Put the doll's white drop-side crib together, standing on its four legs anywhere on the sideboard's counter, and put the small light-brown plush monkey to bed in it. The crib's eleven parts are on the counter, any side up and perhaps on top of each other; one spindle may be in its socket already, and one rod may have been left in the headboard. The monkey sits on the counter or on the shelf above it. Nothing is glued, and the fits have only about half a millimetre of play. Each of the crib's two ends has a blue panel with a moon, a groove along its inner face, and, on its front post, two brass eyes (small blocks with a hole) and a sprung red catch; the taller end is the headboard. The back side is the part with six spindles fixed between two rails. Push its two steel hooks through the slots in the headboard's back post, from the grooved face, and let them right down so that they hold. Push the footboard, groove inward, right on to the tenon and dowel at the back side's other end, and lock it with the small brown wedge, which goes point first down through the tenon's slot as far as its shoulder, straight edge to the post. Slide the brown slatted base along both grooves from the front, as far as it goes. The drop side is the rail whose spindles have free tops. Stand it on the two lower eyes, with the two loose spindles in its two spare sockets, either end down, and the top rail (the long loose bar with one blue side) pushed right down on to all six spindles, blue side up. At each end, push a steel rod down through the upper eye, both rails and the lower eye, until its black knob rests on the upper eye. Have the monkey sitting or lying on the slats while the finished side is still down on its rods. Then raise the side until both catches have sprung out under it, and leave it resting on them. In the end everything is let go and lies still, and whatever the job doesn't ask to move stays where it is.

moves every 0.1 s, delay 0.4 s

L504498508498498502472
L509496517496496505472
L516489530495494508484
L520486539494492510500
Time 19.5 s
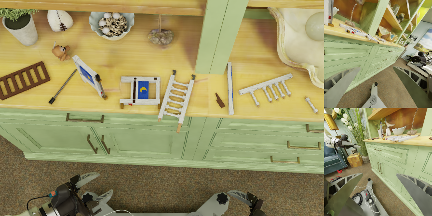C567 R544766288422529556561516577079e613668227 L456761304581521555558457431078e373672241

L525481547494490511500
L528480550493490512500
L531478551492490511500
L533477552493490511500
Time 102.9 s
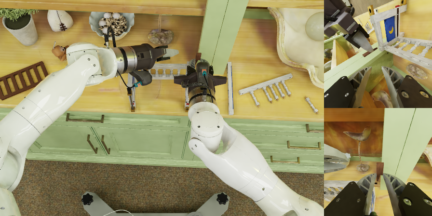C567 R527721390501535594600500499014e581706265 L510715390579546540442577527023e409672294

R498503500
R497506499499501500490
R496508498
R496507498
R498505499
R499504499
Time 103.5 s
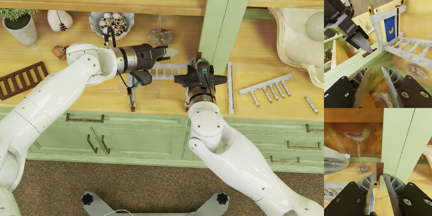C567 R527721390502535594600500498014e580706265 L510715390579546540442577527023e409672294

R499504498
R499505498
R499506499
R499505499
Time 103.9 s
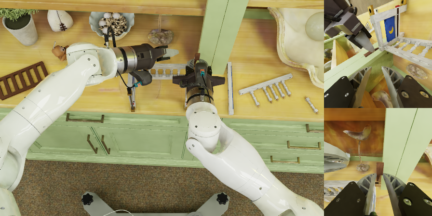C567 R527722390502535594600500498014e580707265 L510715390579546540442577527023e409672294

R499505499
R499505499
R499505499
R499505499
R499505499
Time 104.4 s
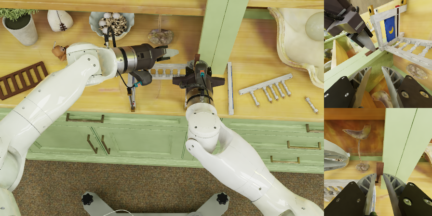C567 R527724390502535594600500498014e579707265 L510715390579546540442577527023e409672294

R499504499
R499503499
R499503499
R499503499
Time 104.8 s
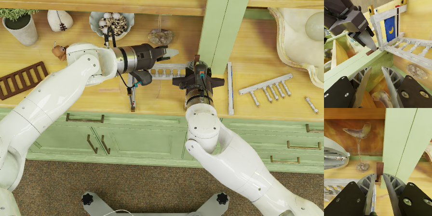C567 R527724390502535594600500498014e579707265 L510715390579546540442577527023e409672294

R499503499
R500502499
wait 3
R499501500500501500490
R499503500
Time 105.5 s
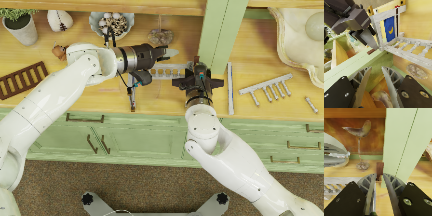C567 R526725389502536593600500498014e579707265 L510715390579546540442577527023e409672294

R499503500
R500503500
R499503500
R499504500
R499503500
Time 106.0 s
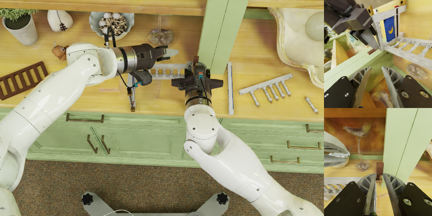C567 R526726389503536593600500497014e579708265 L510715390579546540442577527023e409672294

R500502500
hold
hold
hold
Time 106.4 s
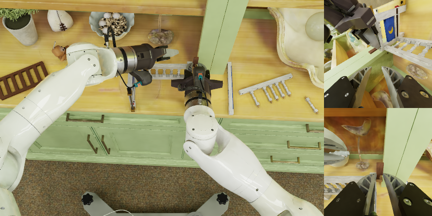C567 R526727389503536593600500497014e579708265 L510715390579546540442577527023e409672294

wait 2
R500503500
R500504500
R500504499
R499504499
R499504499
R500504499
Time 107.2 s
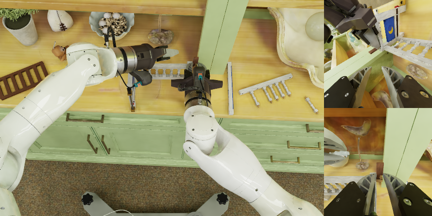C567 R526727390503535594600500497014e578708265 L510715390579546540442577527023e409672294

R500504499
R500504499
R500503499
R500503499
R500503499
R500503499
R500503499
R500503499
R500503499
R500504499
R500506499
R500505499
R500505498
R500505498
R500505498
R500505498
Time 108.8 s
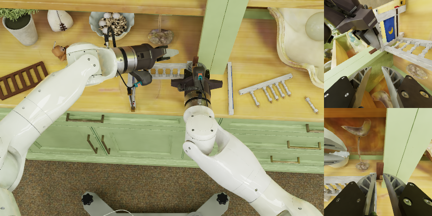C567 R526727390503534594600500497014e578708265 L510715390579546540442577527023e409672294

R500505498
R500505498
R500505498
R500505498
R499505498
R499505498
R500505498
R500505498
R500504499
R500502499
R500501499
R500500499500500500490
R500500499500500500514
R500500499500500500507
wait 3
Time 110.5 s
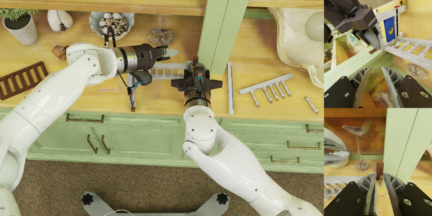C567 R526727390503534594600500497015e578708265 L510715390579546540442577527023e409672294

hold
hold
hold
R499496500
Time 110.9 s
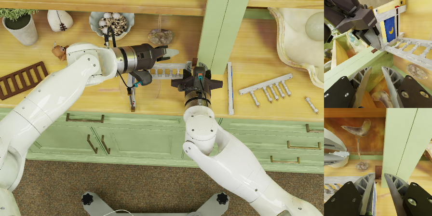C567 R526727390503534594600500497021e578708265 L510715390579546540442577527023e409672294

R499491501
R500487502
R501483503
R501483503
R502486504
R502489504
R502490504
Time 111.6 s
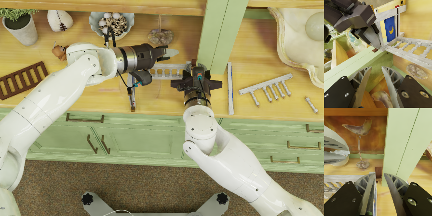C567 R525726389503537593600500497021e578708265 L510715390579546540442577527023e409672294

R502490504
R502490504
R502492503
R501495502
R500497501
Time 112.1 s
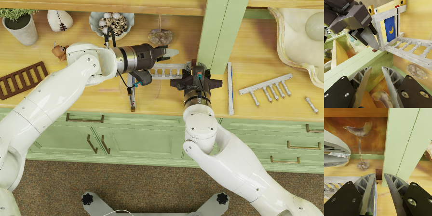C567 R525725389503536593600500497021e578708265 L510715390579546540442577527023e409672294

hold
hold
hold
R499501500
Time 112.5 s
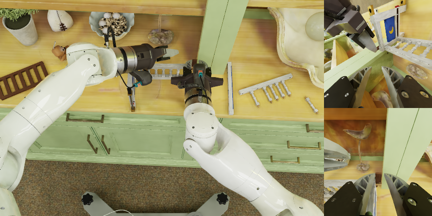C567 R526723390503535594600500497021e578707266 L510715390579546540442577527023e409672294

R498503500
R498506500
R499506500499500500479
R499505500499500500479
R499504499499500500486
R499504499499500500487
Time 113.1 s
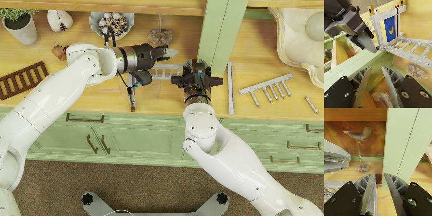C567 R525723390503534594600500497021e578708266 L510715390579546540442577527023e409672294

R499504499499500500487
R499505499
R499506499
R500506499
R499505499
R499505499
R499505499
R499505499
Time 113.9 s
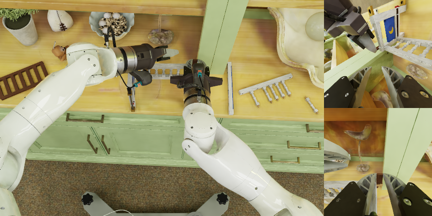C567 R525723390504534594600501496014e578708266 L510715390579546540442577527023e409672294

R499505499
R499505499
R499505499
R500505499
R499505499
R499505499
R500505499
R499505498
R500502499 L498496498503500504506
R500499499500500500490 L495492496506500507506
R500500499500500500514 L485488488511500511500
R500500499500500500511 L474490481514500514500
R500500499500500500508 L463493470514500515500
L454496464514499515500
R500496493 L451500460514499514500
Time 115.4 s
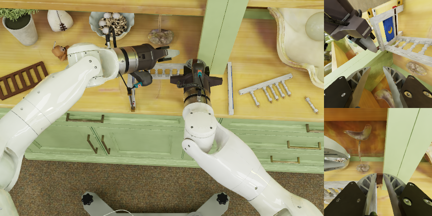C567 R525723390503534594600500496015e578708266 L508713388575550544435568534029e404670291

R500494486 L450504459514499514500
R499493484 L450509460513499514500
R500493486 L451513460513498515500
R500494489 L459514467512498514500
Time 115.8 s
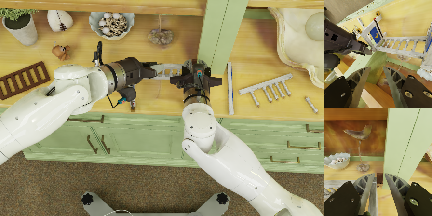C567 R525723389504534594600500496023e578708265 L493710375564553555423545546029e389666279

R501495491 L468515472511499513500
R501497495 L479514483509499510500
R501498498 L488514489506499508500
L495510495504500505500
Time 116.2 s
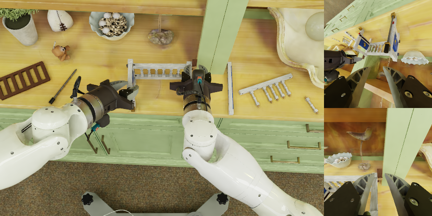C567 R525721383503534594600500496023e580708263 L476713360552553567416518552029e377663263

L497508496503500504500
L498505498
L499503498
hold
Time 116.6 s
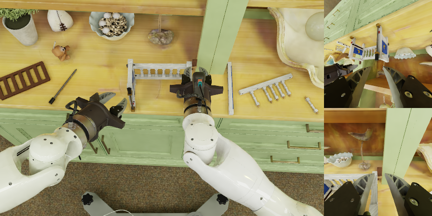C567 R525721382503535594600500496023e580708262 L470718356546550573415502552029e374663256

hold
hold
L505506507
L509510513501500499500
